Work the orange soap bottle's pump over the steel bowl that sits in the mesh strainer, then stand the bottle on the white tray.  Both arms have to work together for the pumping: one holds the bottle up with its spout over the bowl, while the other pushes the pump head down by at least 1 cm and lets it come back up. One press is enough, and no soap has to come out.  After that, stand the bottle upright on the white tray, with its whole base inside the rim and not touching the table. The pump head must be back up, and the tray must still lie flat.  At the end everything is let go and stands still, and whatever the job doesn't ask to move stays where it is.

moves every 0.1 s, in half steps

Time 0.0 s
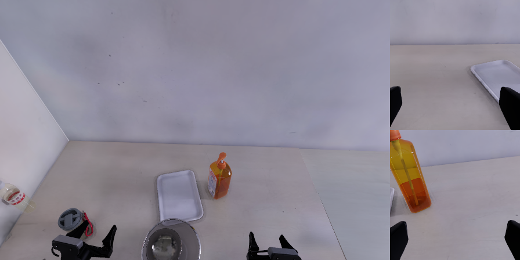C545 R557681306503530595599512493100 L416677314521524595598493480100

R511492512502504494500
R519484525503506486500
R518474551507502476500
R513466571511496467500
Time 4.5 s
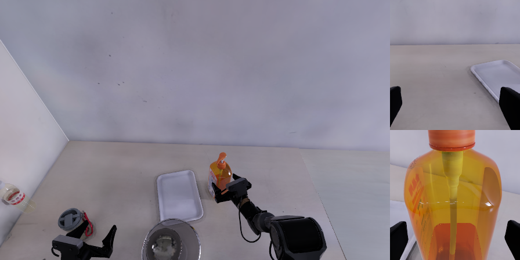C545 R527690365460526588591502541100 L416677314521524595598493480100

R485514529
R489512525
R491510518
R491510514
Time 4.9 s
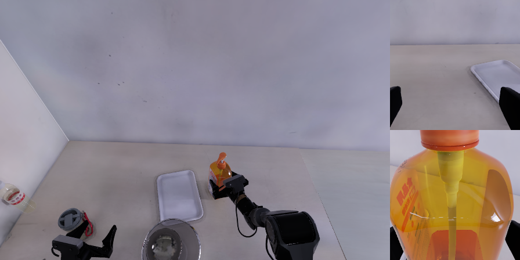C545 R526692369460526588591502541100 L416677314521524595598493480100

R491510514
R491510514
R491510514
R494508508
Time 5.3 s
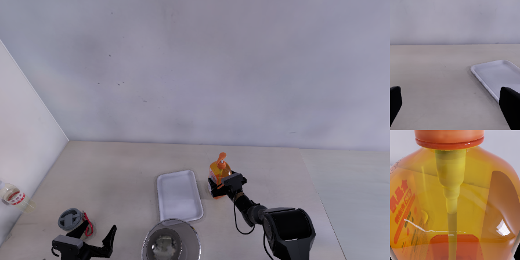C545 R524693372460526588591502541100 L416677314521524595598493480100

R496506504
R498504500
hold
R498504498
R498504498
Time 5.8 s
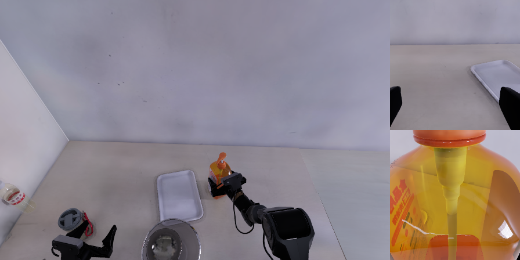C545 R524693372460527588591502541100 L416677314521524595598493480100

hold
hold
hold
hold
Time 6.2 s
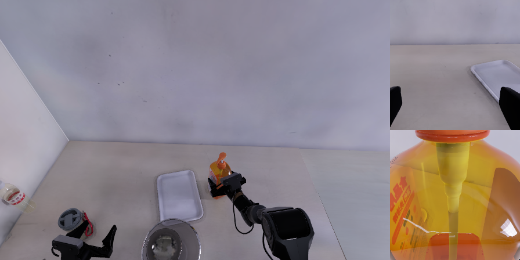C545 R524694372461527588591501541100 L416677314521524595598493480100

hold
R500498500500500500460
R500498500500502500460
R500498500500500500472
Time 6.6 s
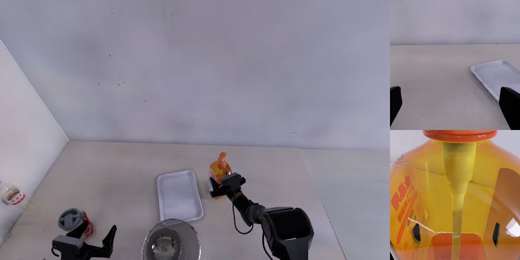C545 R524694372460527588591501541076 L416677314521524595598493480100

R502498500500502502483
R502498500500502502483
R500498500500500502483
R500482500 L508486500500504500500
R500468498 L514472499500508500500
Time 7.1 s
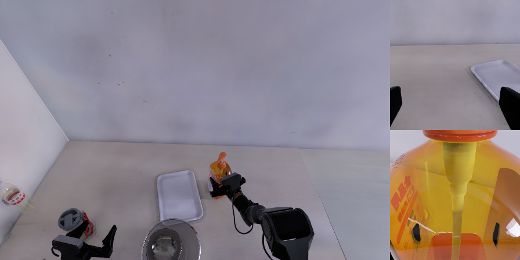C545 R524694372461529588591501540076 L416677314521524595598494480100

R494440492 L528444497502516500500
R485414489504500502490 L538426494502522500500
R467382475508498504490 L544416494500526500500
R446356466514494505490 L546416492500528500500
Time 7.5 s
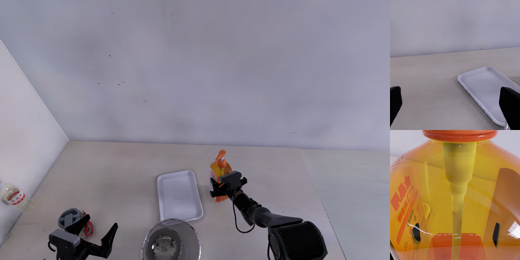C545 R523688368463536586592501539076 L422665313532522592595495468100

R430354451518488507490 L546418490500528500460
R421366439518484509490 L544418490500526500460
R423392437516482509490 L538428490498524500465
R427410441514482509490 L534436490498520502484
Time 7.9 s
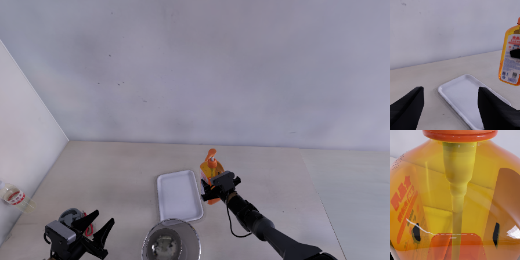C545 R511674357456535583589500547076 L429651311546521586589495454054

R434420447514484509490 L530444491498518502494
R434426447514484509490 L530446491500518502500
R431428445516482509490 L534446490500520500500
R432428447516480509490 L534446488498520500500
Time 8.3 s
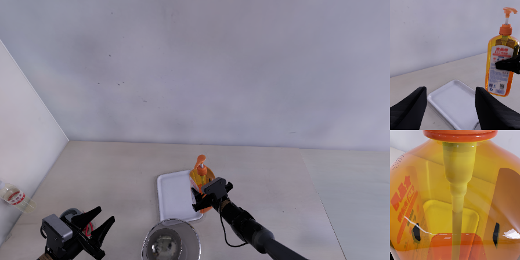C545 R503671348450536579585501553076 L432643310553521582584497446051

R432432447517478511490 L532446489498520500500
R431434445517478511490 L531446487498518500500
R431436445517478511490 L530448489500518500500
R429438443517478511490 L529448487500518500500
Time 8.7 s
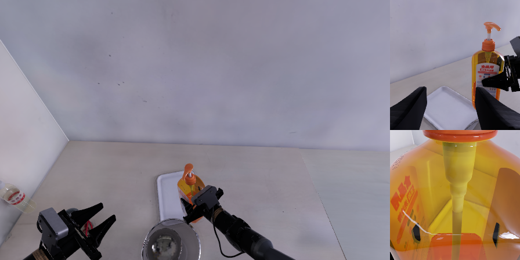C545 R492669336440537571577501564076 L438633307563520575577497436051

R429438443517478513490 L533446484500520500500
R429440445517478513490 L531448485500520500500
R431442445517476513490 L531448483500520502500
R434444447515476513490 L531450483500520502500
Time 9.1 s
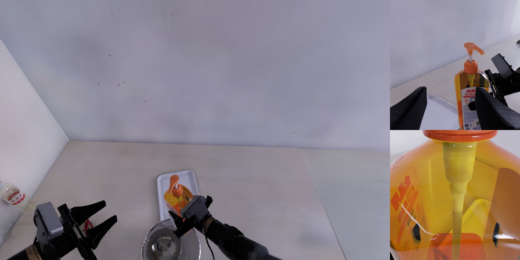C545 R482669326432537563568502573076 L443624304571519567569497428051

R436444451515478515490 L527454485500518502500
R448442464515482515490 L522466489498512502500
R455444474515484515490 L518474491498510502500
R459444480515488515490 L516478493498508502500
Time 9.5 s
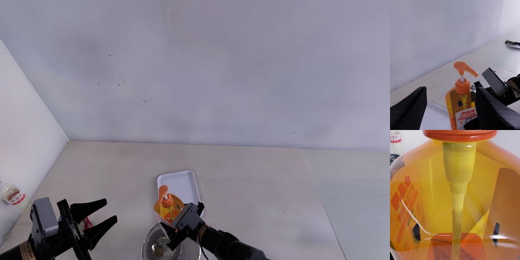C545 R475669318426537556561502580076 L446617302576520562564498423051

R459444482515488517490 L518480491498510500500
R459442486515490517490 L516482491498510500500
R464440492515492517490 L514484493498508500500
R468438495515492519490 L512488497
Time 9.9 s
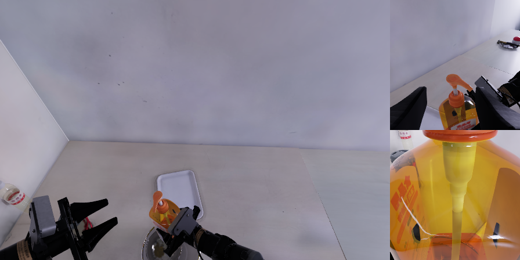C545 R472671314424538552557501582076 L448615300579519558560498420051

R468436497515494519490 L510488500500504500500
R468436497513494519490 L510490498
R466436496513494519490 L510488498498504500500
R470436499515494519490 L510490498
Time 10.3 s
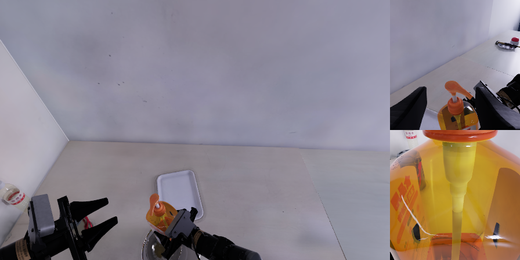C545 R470671312422538550554501584076 L448613300580519557559499419051

R474436503513496519490 L508494498
R478436507513498519490 L506498500
R478436509513498519490 L506500502
R480436507515498519490 L506500502
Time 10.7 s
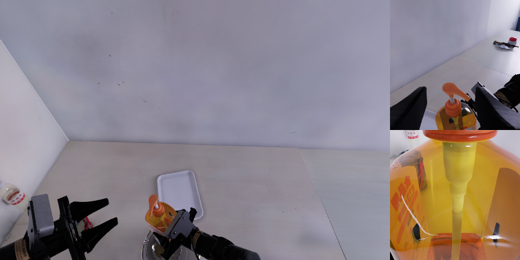C545 R470670312422538549554501584076 L449612299580519556558498418051

R480436509513498519490 L504500502
R482444507513498517490 L504500502
R488458505509500514490
R496476502506500508490
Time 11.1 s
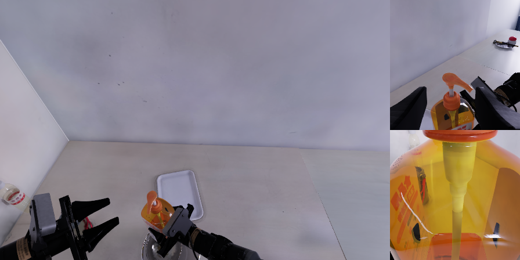C545 R467664313419529550553501585076 L449612300580520556558498418051

R500490500
hold
hold
hold
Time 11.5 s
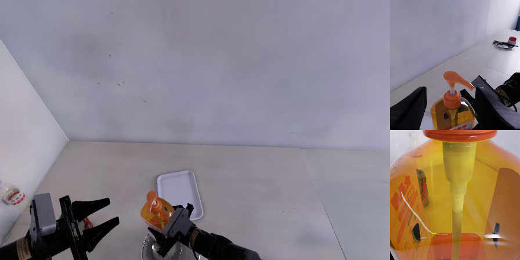C545 R467663313418528551553500585076 L449612300580520556558498418051

hold
hold
hold
L517500511500500500460
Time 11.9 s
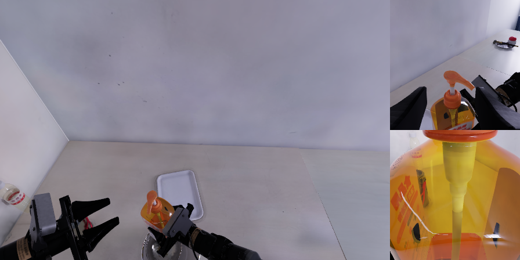C545 R467663313419528551553500585076 L450613300580520556558498418043

L533498525500500500460
L552498540502500500465
L564494547502500498484
L568492551
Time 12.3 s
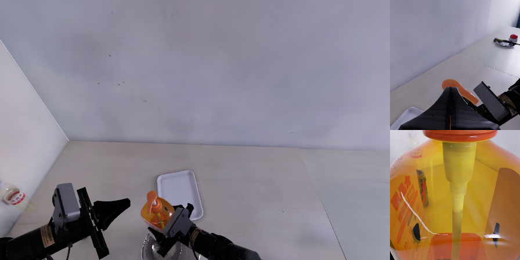C545 R467663313419528551553500585076 L458614306580522556558498418000

L570490551
L566502549
L562514545504500496500
L543528532504500496500
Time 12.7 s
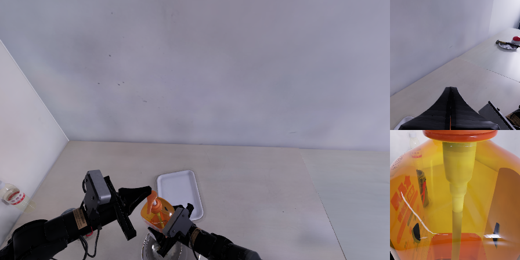C545 R467663313419528551553500585076 L469615314580522556558497419000

L525540519
L510548508
L504544502
L502534500
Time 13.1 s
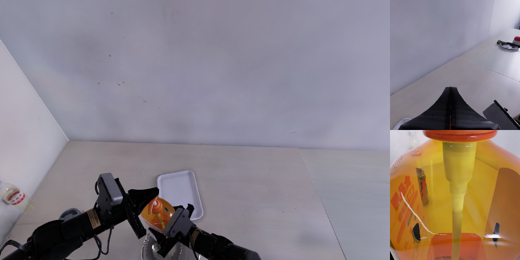C545 R467664313419529551553501585076 L471621316580520557558498419000

L500536498
R496490502 L500540496
R496488502 L500542496
R496488502 L498542496496500506500
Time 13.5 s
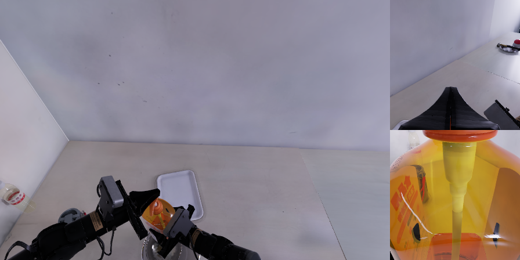C545 R468665313419530550553501585076 L472624317580517557558497419000

R496488502 L498538496498502506500
R496488502 L498540496498502506500
R496488502 L498540496498502508500
R496490502 L498540496496500506500
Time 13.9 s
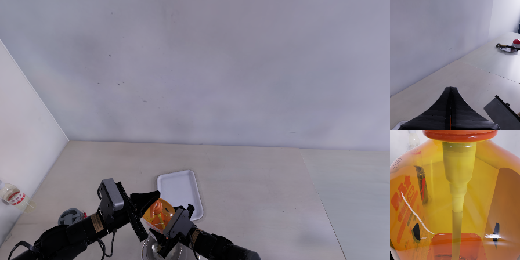C545 R468664313419530551553500585076 L472625316581516556558498418000

R498494502 L498536496496500506500
R498494500 L498534496494500508500
R500494500 L498534496496500510500
R500494500 L498534496496500510500
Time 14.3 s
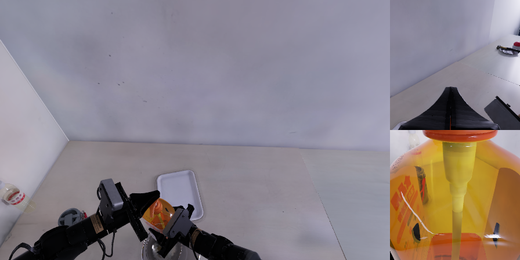C545 R467664313419530551553500585076 L471625316581515557558497419000

R500494500 L498532496496502510500
R500494500 L498534496494502510500
R500494500 L498532496496502510500
R500496500 L498530498494500508500
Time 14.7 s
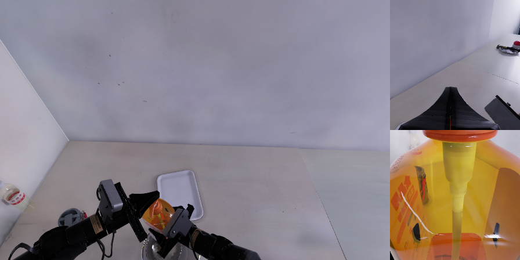C545 R467664313419530550553500585076 L471625316581515557558499418000

R500496502 L498530498494500508500
R500496502 L500530498492500506500
R500496500 L500516498492500508500
R498496500 L500504498494500508500
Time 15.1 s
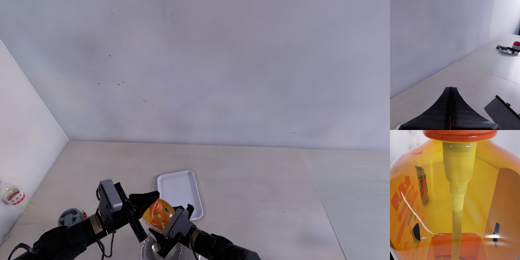C545 R467664313419529550553500585076 L471625316581515557558498418000

L498486498494500508500
L498470498496500506500
R502504500 L494452492
R504512498 L485436489
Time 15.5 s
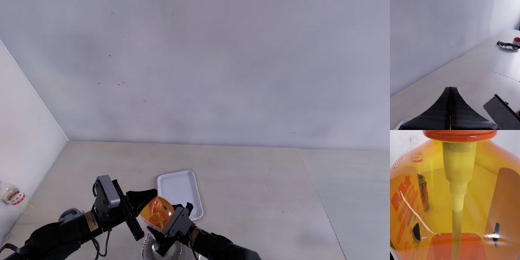C545 R466661313418526551553501585076 L470620315580520557558498419000

R506520502496500494490 L465448472
R506522506496502492490 L446466458
R506522508498502492490 L442478457
R509524524498506492490 L439490469504494494500
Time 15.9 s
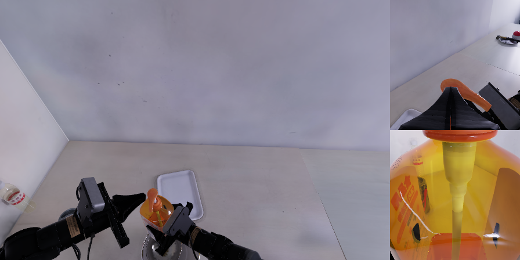C545 R466660314418524551553502585076 L463618310579523556558499419000

R512526538498510490490 L439510485504490494500
R517530555498514490490 L449530512504482494540
R517536565496516490490 L459542534502476496540
R517540563495516488490 L470534539504478494540
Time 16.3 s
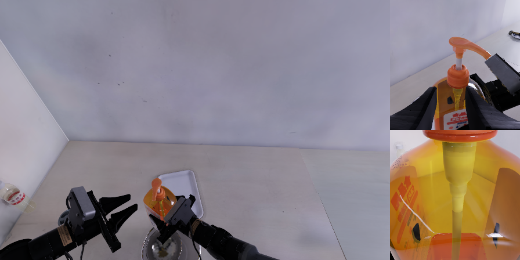C545 R468659321421523557559502581076 L455625311574526562564499423031

R517544569495516488490 L470528541506476492540
R520546577496518490490 L464526546508474490540
R520546577496518490490 L464522542508476490540
R522550579494518490490 L458522542510474490523
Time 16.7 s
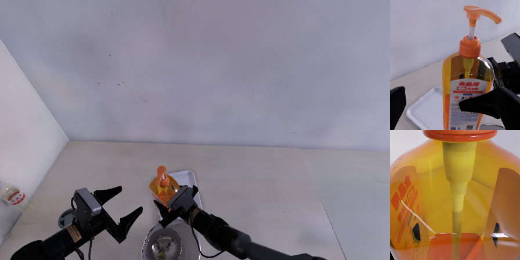C545 R470661334428524565567502574076 L449637318563528572576498435095

R520554579494518490490 L454522540510474492509
R520556577494516490490 L456518538510476492500
R521564575494516490490 L453518534510474492500
R521572575494514490490 L449518534510474492500
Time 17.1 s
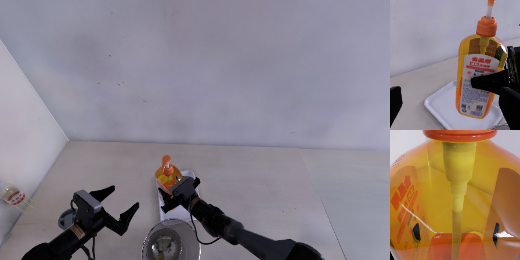C545 R472665347434524571574502568076 L441646324552528581584499446099

R521572567494514492490 L451516530510474492500
R521582561494512492490 L447516528512474493500
R519590555494510492490 L443514527512472493500
R516590547494508492490 L445510525512474493500
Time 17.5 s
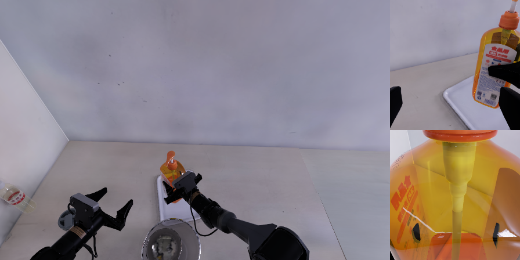C545 R474674358439525575578502562076 L432654329539529588592499460099

R516590535494506492490 L449504520512476493500
R513584521494504492490 L457498518512480493500
R511576514496502492490 L463494514512482493500
R508562508496502492490 L474488511512488495500
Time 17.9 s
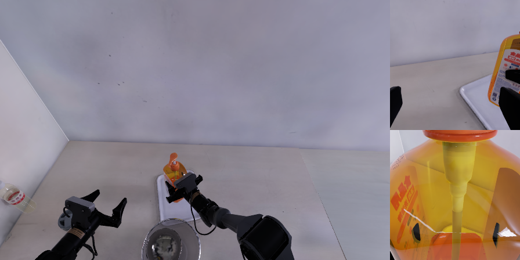C545 R475682362441525577580502561076 L425658330529528591595499470099

R508556504496502492490 L478486509510490496500
R510552502494502492490 L482484509510492496500
R510552500494500492490 L484484509510492496500
R510552500494500490490 L484484509510492496500
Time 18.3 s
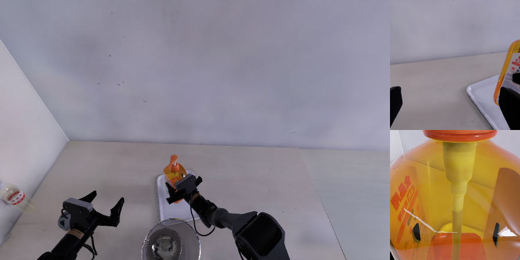C545 R475686363441524577580502560076 L422660331525528593597499474099

R512548497494502490490 L488482509510494496500
R510548498494502490490 L488484509510494496500
R510548496494500492490 L488484509510494496500
R510548494494500492490 L488484509510494496500
